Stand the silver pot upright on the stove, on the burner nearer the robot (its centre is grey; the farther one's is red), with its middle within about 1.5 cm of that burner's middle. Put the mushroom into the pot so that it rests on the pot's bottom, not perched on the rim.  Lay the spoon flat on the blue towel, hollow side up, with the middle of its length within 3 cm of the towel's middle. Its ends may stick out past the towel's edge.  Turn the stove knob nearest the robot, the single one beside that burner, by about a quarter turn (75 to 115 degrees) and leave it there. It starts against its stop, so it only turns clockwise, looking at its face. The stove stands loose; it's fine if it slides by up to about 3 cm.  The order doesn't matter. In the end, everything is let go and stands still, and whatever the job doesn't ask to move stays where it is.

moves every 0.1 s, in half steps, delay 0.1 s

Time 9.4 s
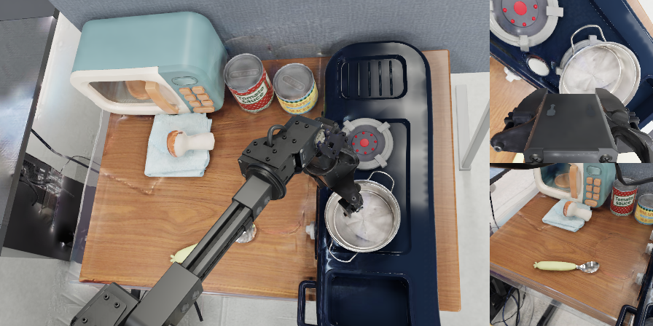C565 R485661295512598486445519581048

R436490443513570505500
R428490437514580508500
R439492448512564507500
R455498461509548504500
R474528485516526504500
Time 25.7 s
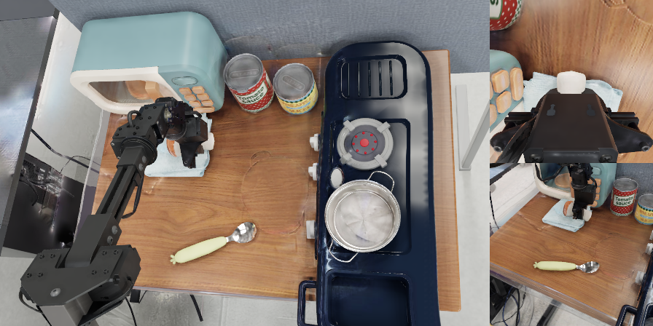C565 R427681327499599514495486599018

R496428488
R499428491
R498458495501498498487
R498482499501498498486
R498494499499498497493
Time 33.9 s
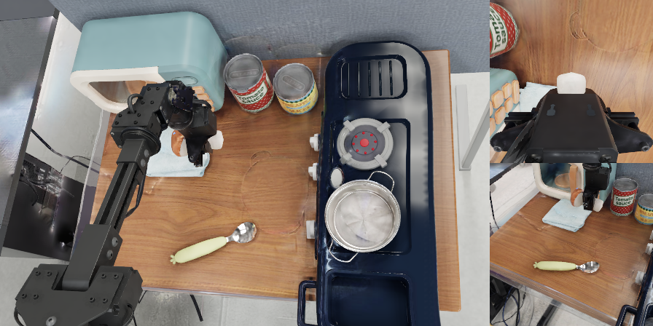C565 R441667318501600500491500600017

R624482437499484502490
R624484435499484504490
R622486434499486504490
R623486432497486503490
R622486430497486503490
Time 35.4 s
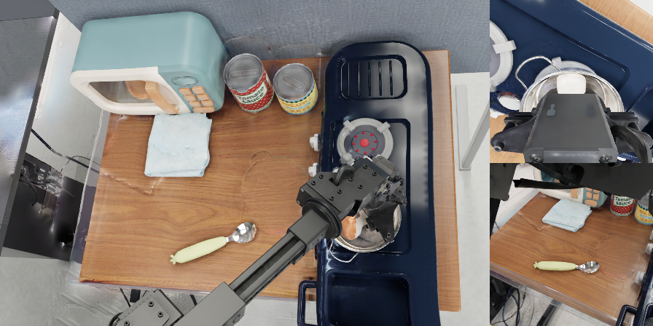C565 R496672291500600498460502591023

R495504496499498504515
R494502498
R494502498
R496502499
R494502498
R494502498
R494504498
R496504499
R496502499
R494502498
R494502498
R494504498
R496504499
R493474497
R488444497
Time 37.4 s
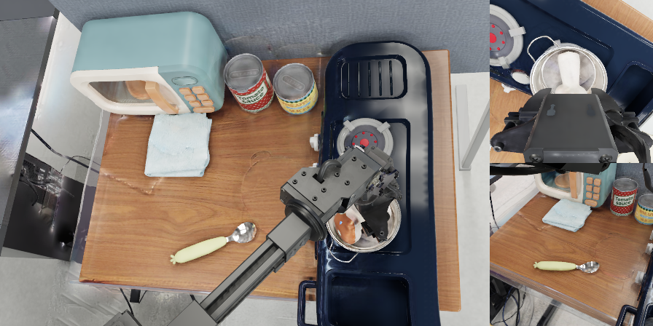C565 R491657288499600497462502592038

R367492495500498500500
R353492498501496498500
R351490497503496497500
R347492496503492497500
R348494492503492499500
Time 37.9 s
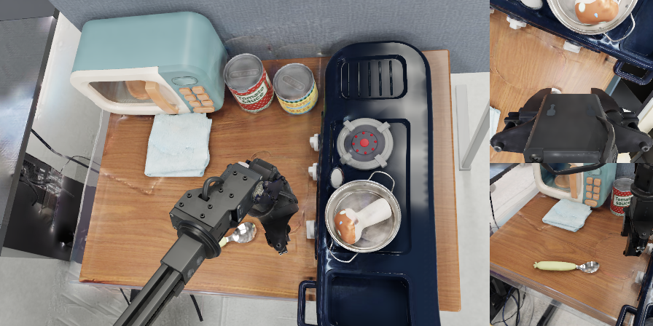C565 R459656286499600497469503595038

R357512493501492498500
R364528492501492498500
R400568491500488500500
R436600492500486500500
R466592489494494500500
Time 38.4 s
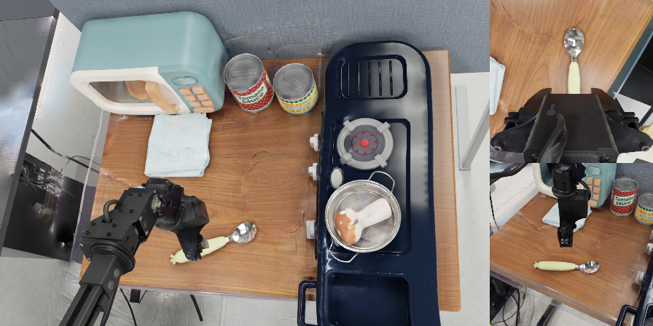C565 R435667286501600502468498595038

R480574486491496501500
R488540491496496500500
R491516490495498502500
R492504493
R492504493
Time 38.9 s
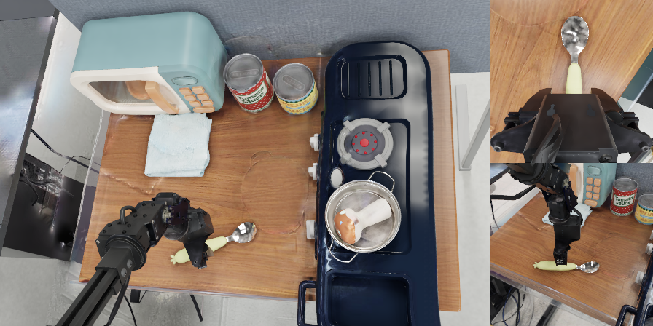C565 R433676285501600499468502595038

R491502494
R492502493
R491502494
R492504493
R491502494
R493502495
R491502494
R491502494
R491502494
R487528489497502501500
R482550485497504501500
R483554483
R488546487
R491526490496500500492
R491512490496500500492
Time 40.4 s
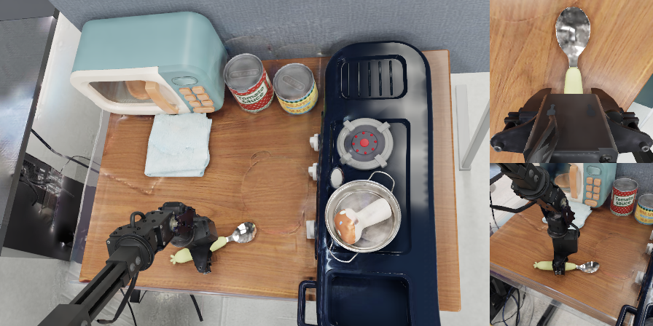C565 R432685284502600499470502595035

R490504492497498501484
R492502493497498501484
R492502493497498501485
R492502493497498501487
R492502493497498501492
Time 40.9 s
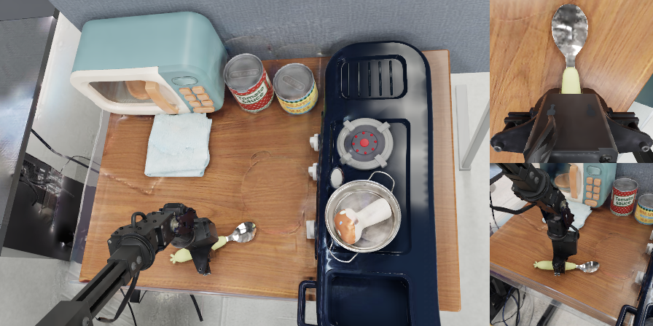C565 R432686284502600499470502595020

R492502493497498501492
R492480493497498501492
R492458493
R494448498
R494448504
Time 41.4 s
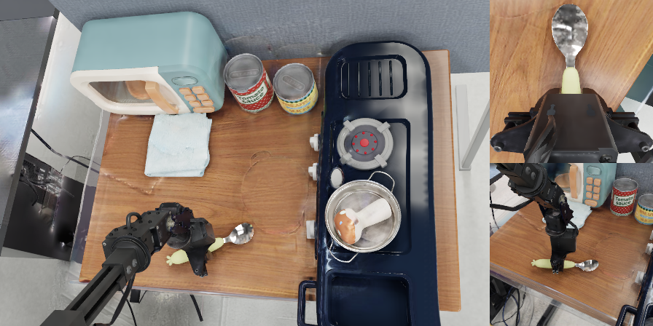C565 R431681282501600496470504595020

R495470502
R493484506
R494494504
R495494502
R494494504
R494494504
R495494502
R495496502
R495496502
R495496502
R495494502
R495494502
R494494504
R485496528502498501490
R474496556502494501490
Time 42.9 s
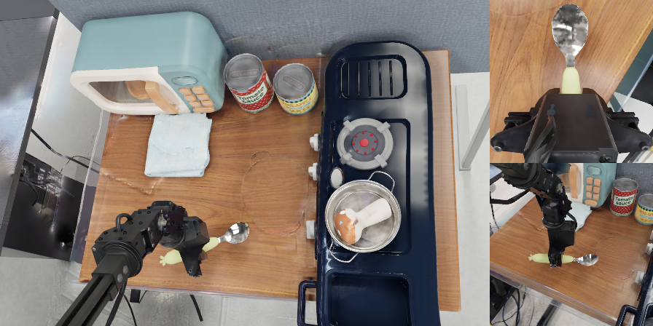C565 R431677284501600498470502595020

R459502589500488500490
R448506604496486499490
R442510615496484499490
R440512616496482499490
R444514609495484496490
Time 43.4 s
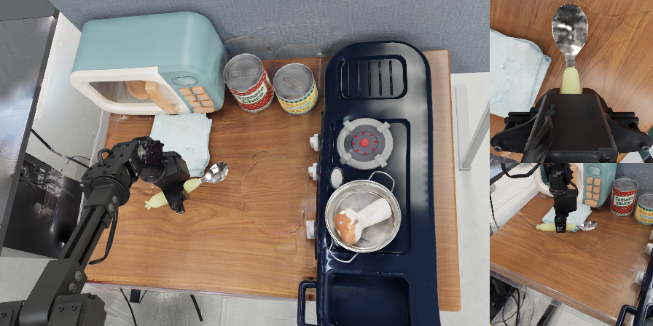C565 R421676312502600499461502592020

R448514600495484496490
R460524568496488499490
R471534540498492499490
R485534516496494499490
R490528503
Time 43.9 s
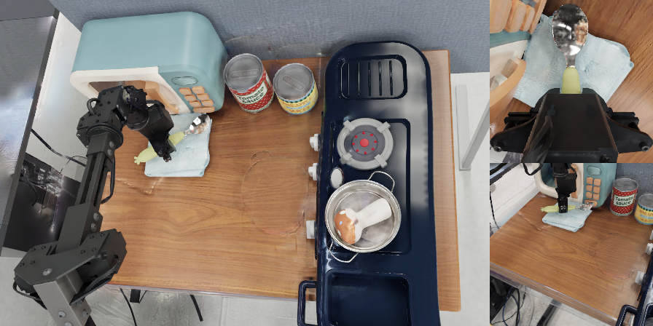C565 R414681328503600497456504590020

R494514498498496499516
R494502500500496500516
R494502500500496500511
R494502498
R494502498
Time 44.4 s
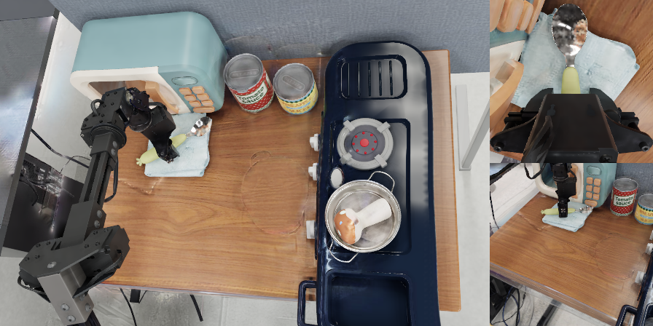C565 R414683328504600496456505590034

R494500498
R494500500
R494500500
R494500498
R494500498
R494500500
R494500500
R494500498
R494500498
R494502500
R494472498
R497442492
R498406478500496500514
R500384466503496499514
R502400468504496500508
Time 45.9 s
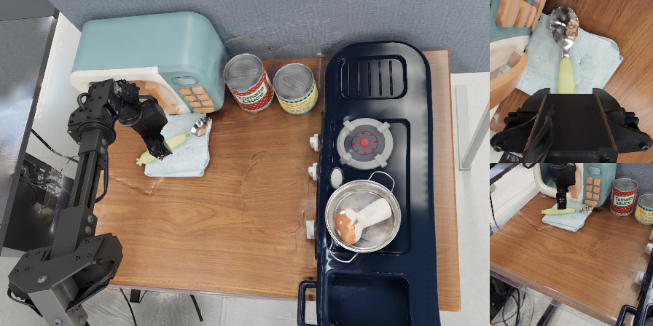C565 R414668325504600497456505590047

R500428472
R498462482
R497488490
R496498494
R496500494
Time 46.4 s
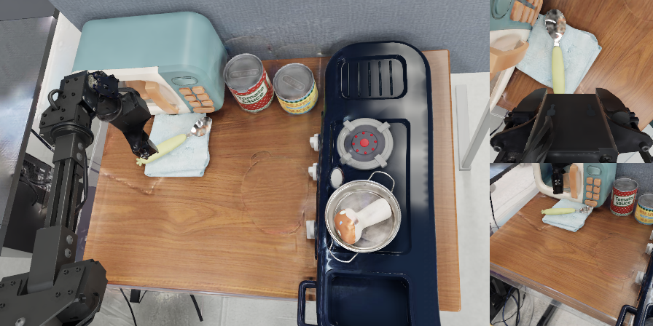C565 R415659322503600499456503590048

R496500494
R496500494
R496500494
R496500494
R498500495
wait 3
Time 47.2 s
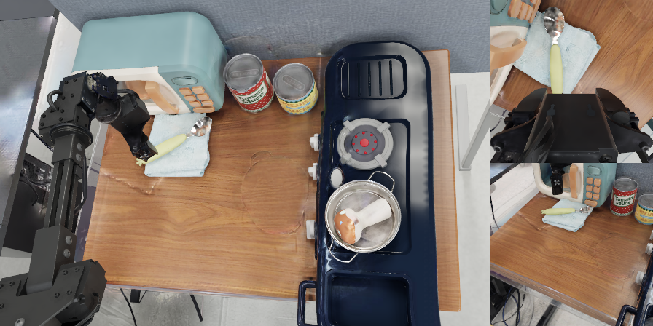C565 R414659322504600498455504589048

hold
hold
hold
hold
hold
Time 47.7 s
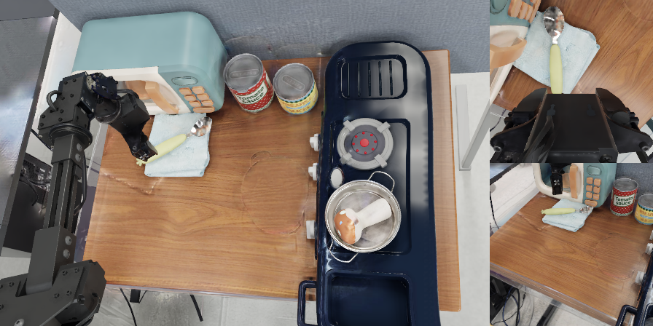C565 R414659321504600498455504589048

hold
hold
hold
hold
hold
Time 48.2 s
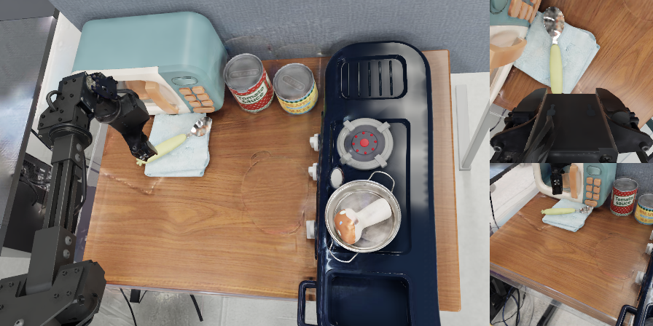C565 R414659321504600498455504589048

done
